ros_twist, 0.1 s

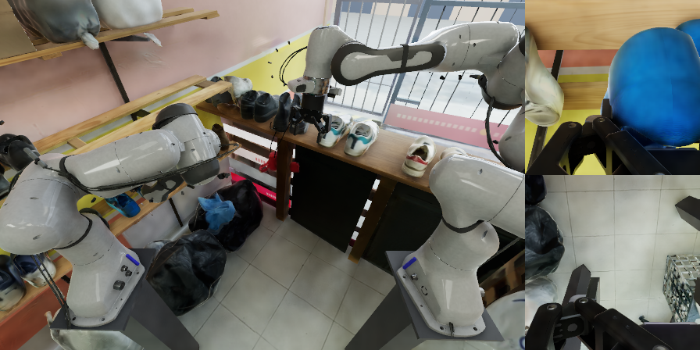R 398 -141 232, -14 8 -99, -57 -82 2, 89. L 465 619 -72, 35 47 -81, -81 59 0, 65. Camera -331 -22 720, 74 5 -67, 3 -100 -4

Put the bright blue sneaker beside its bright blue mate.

right_twist: {linear: {x: 0.000, y: 0.000, z: 0.000}, angular: {x: 0.00, y: 0.00, z: 0.00}}
right_gripper: {position: 0.089}
left_twist: {linear: {x: 0.002, y: 0.001, z: -0.010}, angular: {x: 0.02, y: 0.03, z: 0.00}}
left_gripper: {position: 0.027}
